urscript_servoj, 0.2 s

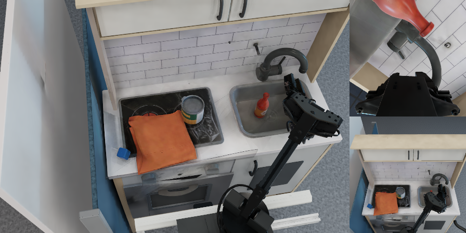R joints -53 32 34 -44 -76 -114, 320 -251 69, 99 -17 4, 9 67 74, 26. Camera -186 214 886, 50 -13 -86, -24 -97 0
servoj([-0.9300, 0.5626, 0.5885, -0.7755, -1.3202, -1.9833])
rq_move(117)

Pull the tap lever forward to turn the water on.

servoj([-0.9034, 0.6875, 0.4412, -0.8177, -1.3390, -2.2652])
rq_move(144)
